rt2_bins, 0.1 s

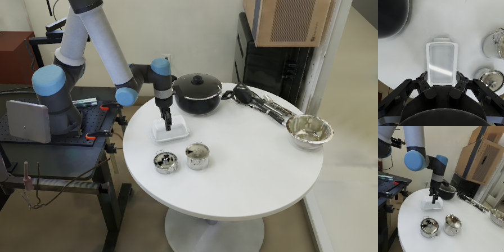R 421 34 81, 2 0 -100, 16 -99 1, 76. Camera 377 -1081 968, 10 77 -63, 99 -13 0

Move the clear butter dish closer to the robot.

0 127 128 128 128 128 128 149
